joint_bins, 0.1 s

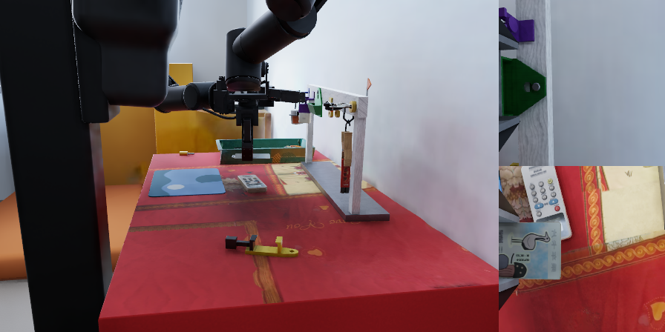R joints -83 -33 123 -136 -155 -30 -68, 224 -53 110, 0 0 -100, -17 -99 0, 55. L joints 9 30 -45 -127 9 7 48, 388 62 244, 100 -7 -1, -7 -100 0, 67. Camera 73 -1070 334, 15 96 -24, 99 -15 0

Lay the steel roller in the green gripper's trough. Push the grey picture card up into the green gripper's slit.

128 128 128 128 128 128 128 117 127 126 128 130 128 127 128 143
